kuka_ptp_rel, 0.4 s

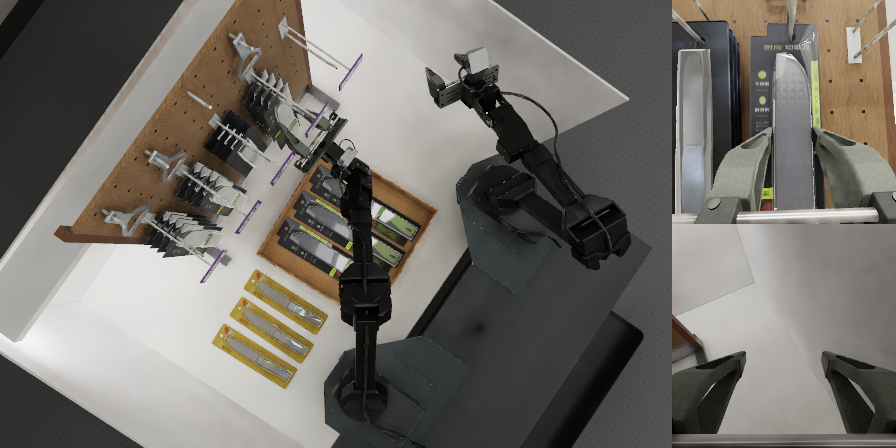R joints -29 -37 60 3 10 3, 288 -433 272, 75 -35 -56, -48 -87 -9, 68. L joints -54 45 -15 -45 -78 44, 488 -119 352, 88 -2 48, -2 -100 0, 38. Camera 251 54 1436, 3 -4 -100, -82 -57 0

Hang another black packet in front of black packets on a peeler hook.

R: GRIP(68.6)
L: PTP_REL {A1 0.00, A2 0.10, A3 -0.07, A4 -0.07, A5 0.02, A6 0.15}
L: GRIP(54.4)
